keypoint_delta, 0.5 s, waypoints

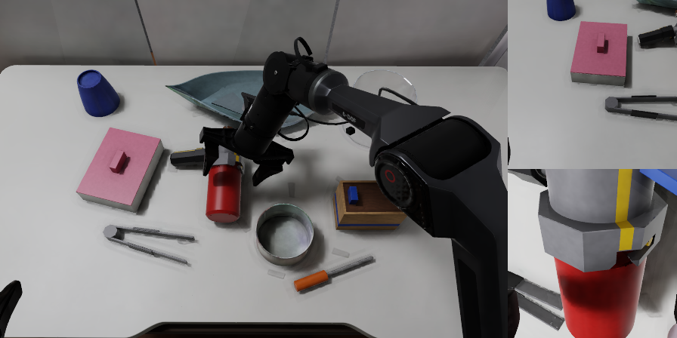R -39 628 336, -41 88 -25, 91 42 -1, 91. L -312 437 93, 10 57 81, 99 0 -13, 100. Camera 706, 0 88 48, 100 0 0

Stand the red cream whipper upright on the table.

R483543485504503502496499505
